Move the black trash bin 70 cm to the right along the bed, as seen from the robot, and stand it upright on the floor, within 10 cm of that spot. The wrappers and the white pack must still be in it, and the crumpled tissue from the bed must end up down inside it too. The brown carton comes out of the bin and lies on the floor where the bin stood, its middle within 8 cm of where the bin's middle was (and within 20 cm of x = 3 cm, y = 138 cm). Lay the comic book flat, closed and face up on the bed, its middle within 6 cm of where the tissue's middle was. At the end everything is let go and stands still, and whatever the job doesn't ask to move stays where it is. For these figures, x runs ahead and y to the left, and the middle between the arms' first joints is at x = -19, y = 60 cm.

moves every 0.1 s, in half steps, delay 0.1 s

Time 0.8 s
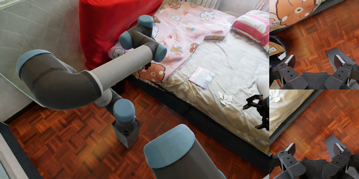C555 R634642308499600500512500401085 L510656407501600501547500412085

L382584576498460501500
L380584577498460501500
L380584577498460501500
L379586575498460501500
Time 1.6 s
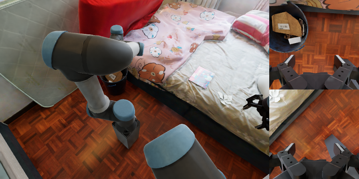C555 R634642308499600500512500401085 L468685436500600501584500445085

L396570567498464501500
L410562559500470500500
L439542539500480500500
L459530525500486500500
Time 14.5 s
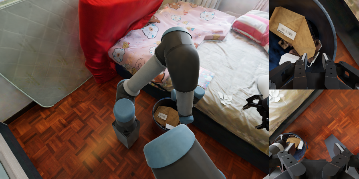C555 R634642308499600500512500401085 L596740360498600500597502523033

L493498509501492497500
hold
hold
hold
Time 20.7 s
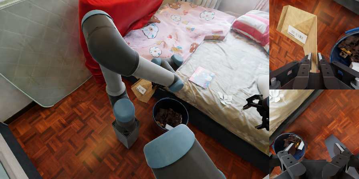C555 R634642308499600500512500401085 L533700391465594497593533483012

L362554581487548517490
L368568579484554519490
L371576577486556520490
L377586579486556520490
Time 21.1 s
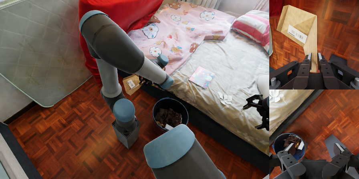C555 R634642308499600500512500401085 L509709407456590502579540454012

L379590578486556520490
L380594577484554519490
L379594575484554519490
L381594574485554518490
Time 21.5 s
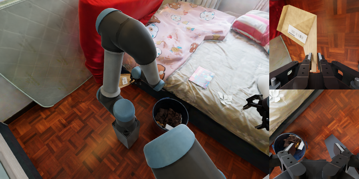C555 R634642308499600500512500401085 L489725422448585511554543427012

L382592576486554520490
L383594573486554520490
L384596575485554521490
L402598566486548515490
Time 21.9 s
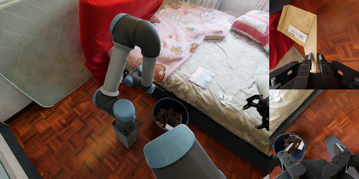C555 R634642308499600500512500401085 L468741436444580523521541411012

L419598560488540514490
L445600547493522509490
L458600542496510505490
L472602535
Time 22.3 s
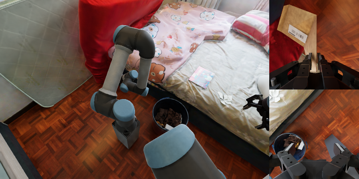C555 R634642308499600500512500401085 L455758447444577531498536407012

L477604532
L484600528
L485592525
L490568515
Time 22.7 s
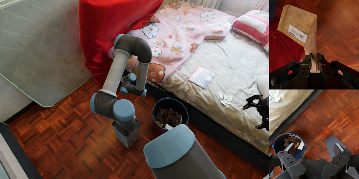C555 R634642308499600500512500401085 L452774453444577531498536407012

L493552504
L498538497
L498538497
L498534497
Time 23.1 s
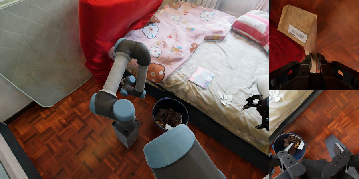C555 R634642308499600500512500401085 L451784456444577531498536407012

L499532494
L499520494
L499512494
L500504496
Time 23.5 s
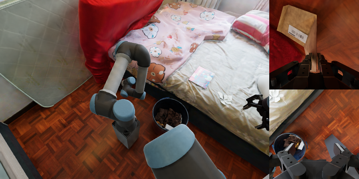C555 R634642308499600500512500401085 L450788455444577531498535407012

L500504496
L499504498
hold
hold
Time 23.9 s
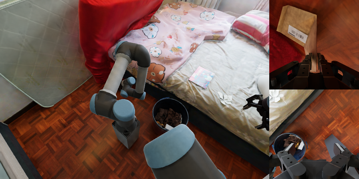C555 R634642308499600500512500401085 L450789455444577530498535406012

hold
hold
R504504507500508500500 L501500497500500500514
R509510511500516500500 L501498497500500500505
R521522527500536500500 L502498499500500500523
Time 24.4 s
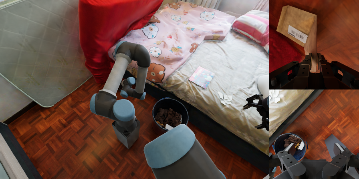C555 R634642308499600500509500400085 L450789455444577530498535406016

R529530536500550500500 L502498499500500500516
R541544552500570500500 L503496501500500500530
R548550560500580500500 L503496501500500500520
R553556569500590500500 L514482496500500500515
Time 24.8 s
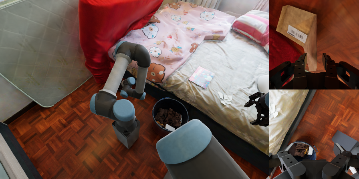C555 R639646314499600500483500401085 L450789455444577530498535406035

R553556569498590501500 L523468491
R553556569500592500500 L540440481
R553554569500590500500 L547424477
R553554569500592500500 L547400477496498489509
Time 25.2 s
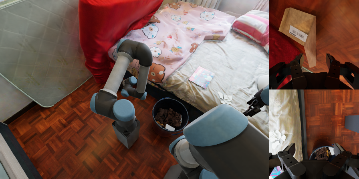C555 R648657326499600500433500426085 L453785453444578530498535406050

R556554569500590500500 L539386483490494476509
R555556567500592500500 L526366489482492459522
R553556569500590500500 L518356491480490451514
R553556569498592501500 L510362494478492452523
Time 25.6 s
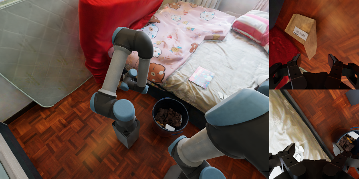C555 R659668339500600501402500481085 L461763449457588522506527404065

R554556570500590500500 L509376495481492457511
R556556569500592500500 L507414496487494471513
R553556569500590500500 L504440500493496481500
R553556569500592500500 L503472501498498492500
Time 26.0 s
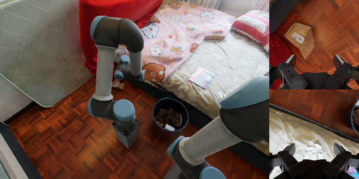C555 R669677351500600501407500537085 L463744447479597510516513402083

R553556569500590500500 L499484503
R555556567500592500500 L499494503
R555558567498590501500 L499496503
R549560562498578501500 L499496503
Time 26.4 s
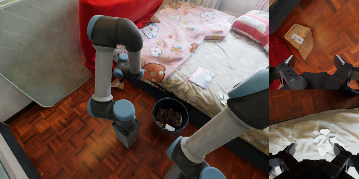C555 R678687363500600500442500582085 L463742447481598509517512402085

R544562558500564500500 L499496503
R539570549500536500500
R536578544500516500500
R526566531
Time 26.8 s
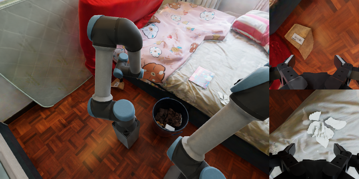C555 R685697372500600500474500597085 L463741447482598509517512402085

R518548522
R507522512
R503510505
hold
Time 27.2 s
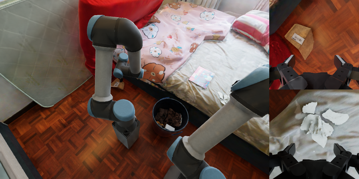C555 R689706377500600500475500597085 L463741447482598509517512402085

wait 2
R505514501500502500500
R510528501500506500500
R510538501
R509538499
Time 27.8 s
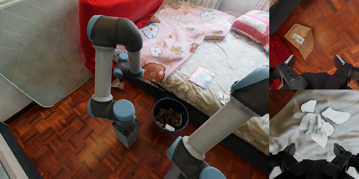C555 R690709377500600500476500597085 L463741448481598509517512402085

R504534500
R501532497
R499522498
R498514497
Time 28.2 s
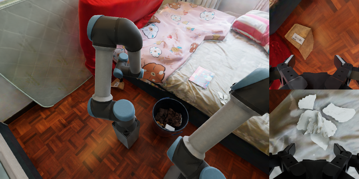C555 R691714377500600500477500597085 L463741448481598509517512402085

R499506498
R499504498
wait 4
R501504497
R501504497
R500506500
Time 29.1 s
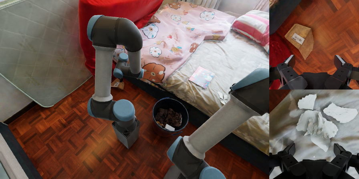C555 R691715377500600500477500597085 L463741448481598509517512402085

R500506500
R500506500
R500504500
R500504500
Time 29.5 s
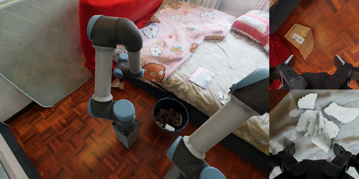C555 R691716377500600500477500597085 L463741448481598509517512402085

R500504500
R500500500
hold
R500498500
R500496500
hold
R500486500500500500488
R500476500500500500488
R500474500500500500477
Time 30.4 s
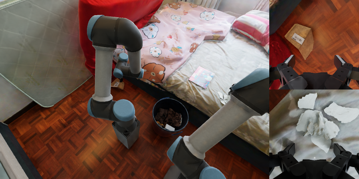C555 R691716377500600500477500597084 L463741448481598509517512402085

R501478502500500500488
R503482501502500499477
R504482502502500499488
R504484502501500497475
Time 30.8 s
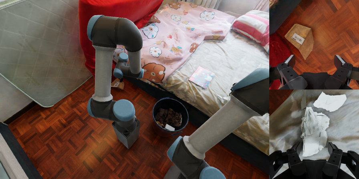C555 R690714376499600500477500597055 L463741448481598509517512402085

R502484503501500497487
R501486502501500497460
R501488502502500499464
R501490502500500500465
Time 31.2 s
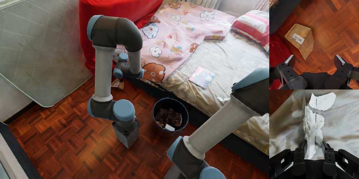C555 R690713376500600500477500597027 L463741448481598509517512402085

R501490502500500500481
R502492503502500499492
R501494502502500499491
R501496502500500500491
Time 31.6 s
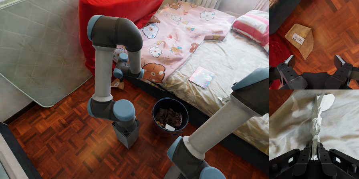C555 R691712376500600500478500597008 L463741448481598509517512402085

hold
hold
hold
hold
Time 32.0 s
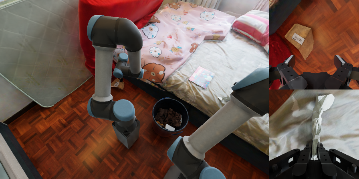C555 R691711377500600500478500597008 L463741448481598509517512402085

R498492501
R498484501
R498458501
R500440500
R501424502
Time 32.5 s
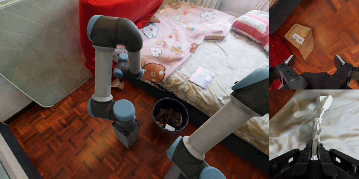C555 R690708376500600499478500597008 L463741448481598509517512402085

R501424502
R501440502
R501456502
R501478502
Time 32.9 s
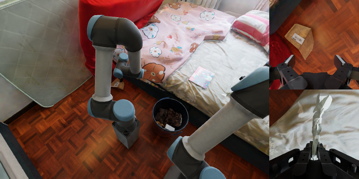C555 R690697376500600499478500597008 L463741448481598509517512402085

R503488501
R501496502
R501496502
R501496502
R501496502
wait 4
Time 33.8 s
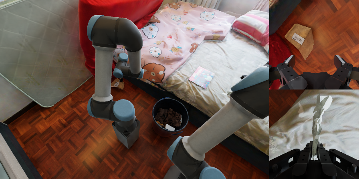C555 R691694377500600500478500597008 L463741448481598509517512402085

R487492498502492499492
R475488497502484499492
R439470495501462497492
R413460494499446498492
R374450492500424496492
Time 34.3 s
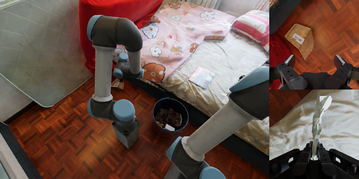C555 R684691376501600500464500593008 L463741448481598509517512402085

R356454489500412496492
R340472487500404493492
R337488486499404494492
R337508486500404496492
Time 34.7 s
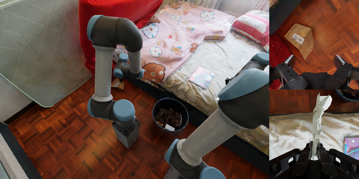C555 R659683374504600501421502561008 L463741448481598509517512402085

R335514485500404496492
R335520485500404496492
R332518484499404494492
R335518485499404494492
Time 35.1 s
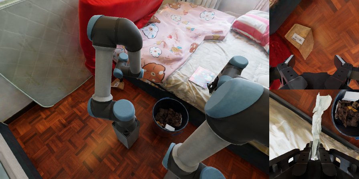C555 R629685372505600504400505506008 L463741448481598509517512402085

R334518483500404496492
R334520483500404496492
R332520484500404496492
R340528487501404495492
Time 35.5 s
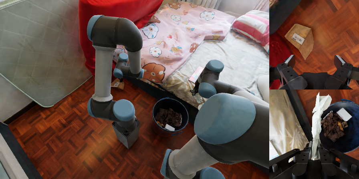C555 R600688370505600507415508449008 L463741448481598509517512402085

R349534486500404496492
R371554487499404494492
R385566487499406494492
R407596488500436496492
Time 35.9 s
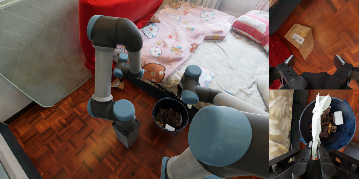C555 R574694368504599510459511410008 L463741448481598509517512402085

R418614488499468498492
R445638491
R463646492
R484652493
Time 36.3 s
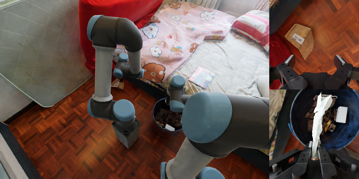C555 R560714367503599512479512403008 L463741448481598509517512402085

R491652493
R500652493
R500652493
R500642493
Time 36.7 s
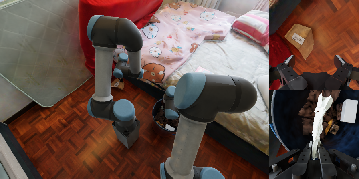C555 R559740367503599512479512403008 L463741448481598509517512402085

R500632496
R502608499
R503594501
R502584503
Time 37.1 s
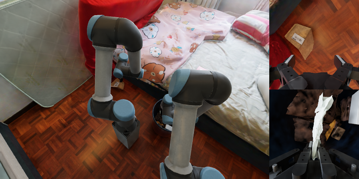C555 R559761368503599511479512403008 L463741448481598509517512402085

R502584503
R501570502
R502556499
R502530496
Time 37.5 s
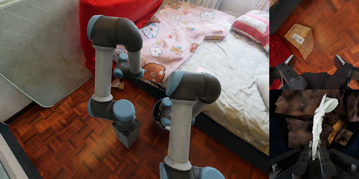C555 R559773369503599511479512403008 L463741448481598509517512402085

R502516496
R501506495
R500506496
R501506495
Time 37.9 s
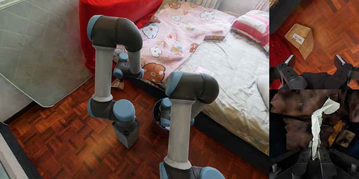C555 R560776369503599511479512403008 L463741448481598509517512402085

R500504496
hold
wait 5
R500498500500500500514
R500498500500500500507
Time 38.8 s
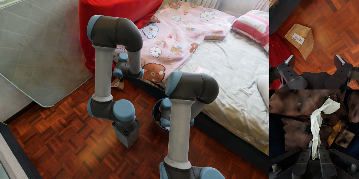C555 R560777368503599511479511403008 L463741448481598509517512402085

R500496500500500500523
R500494500500500500513
R500490500500500500524
R501488502500500500516
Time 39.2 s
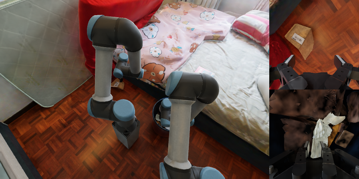C555 R559777368503599511479511403024 L463741448481598509517512402085

R500462500500500500509
R499438498
R499398494
R498378492
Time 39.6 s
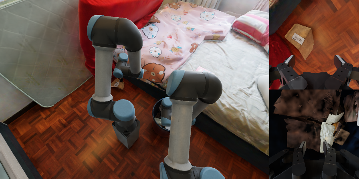C555 R559770367503599510479510403040 L463741448481598509517512402085

R497358490
R496356489
R497362490
R497368490
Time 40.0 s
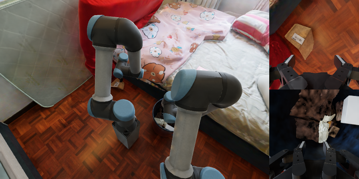C555 R559747365503599510479510403040 L463741448481598509517512402085

R503368501
R507362508
R518350522
R522340529
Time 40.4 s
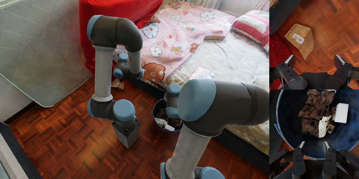C555 R559723364503599510479510403040 L463741448481598509517512402085

R547358563501508502505
R567384588499514503505
R592438618499520503512
R599472625497522502507
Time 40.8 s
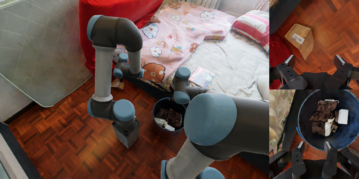C555 R566702373502600509475510404045 L463741448481598509517512402085

R604502631497524502513
R604504631495524503507
R604506631497522502513
R604506631497522502507
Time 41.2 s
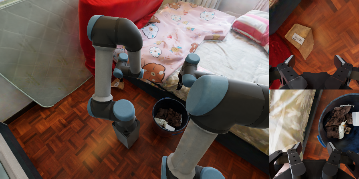C555 R586699399502600506461507408058 L463741448481598509517512402085

R604506631497522502513
R604506631495524503507
R604508631495524503513
R603508629495524503507
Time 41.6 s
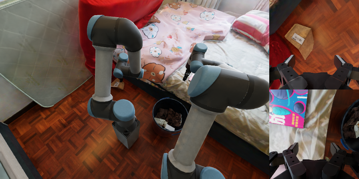C555 R605701422501600503448504415072 L463741448481598509517512402085

R592508615497520502511
R581506600497518502505
R556504569498512501506
R541502548498508501500
